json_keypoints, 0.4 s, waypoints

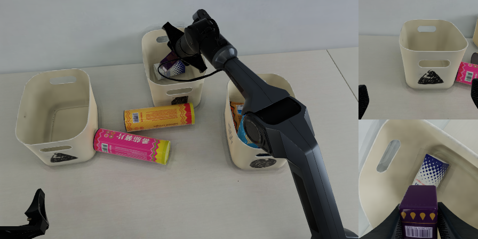R 597 -82 166, 63 15 -76, -56 -60 -58, 34. L 181 304 191, 96 2 -29, 4 -100 7, 105. Camera -37 -4 728, 57 -7 -82, -12 -99 0
{"right": {"points": [521.3, -100.1, 257.0, 611.7, -65.9, 181.1, 581.9, -97.7, 150.1]}, "left": {"points": [66.4, 301.9, 226.3, 183.6, 241.5, 195.6, 178.6, 366.5, 187.0]}}

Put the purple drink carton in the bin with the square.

{"right": {"points": [532.8, -71.6, 213.5, 616.1, -46.9, 130.1, 606.6, -60.5, 119.0]}, "left": {"points": [66.4, 301.8, 226.5, 183.6, 241.5, 195.9, 178.7, 366.5, 187.2]}}
